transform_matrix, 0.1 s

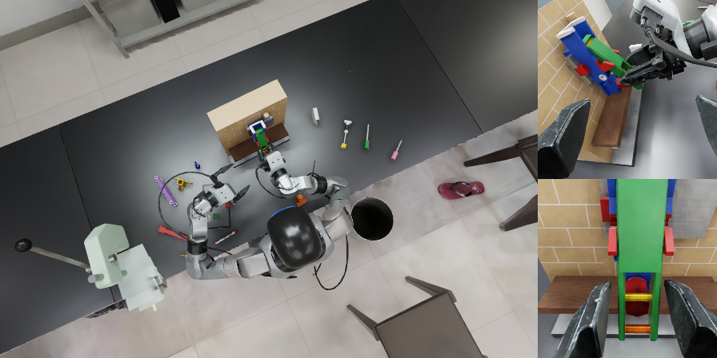R 342 -51 142, 98 6 -18, 6 -100 0, 41. L 270 69 196, 32 -92 -21, -89 -21 -41, 81. Camera 17 69 1189, 20 -8 -98, -41 -91 -1
right matrix: 0.177 0.063 0.982 0.342 0.014 -0.998 0.061 -0.051 0.984 0.003 -0.177 0.142; gripper: 0.041
left matrix: -0.336 -0.886 0.319 0.270 -0.318 -0.212 -0.924 0.069 0.886 -0.412 -0.211 0.196; gripper: 0.081

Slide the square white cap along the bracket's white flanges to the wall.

right matrix: 0.179 0.060 0.982 0.340 0.016 -0.998 0.058 -0.050 0.984 0.005 -0.180 0.142
left matrix: -0.338 -0.886 0.319 0.270 -0.317 -0.212 -0.924 0.069 0.886 -0.413 -0.209 0.197; gripper: 0.082
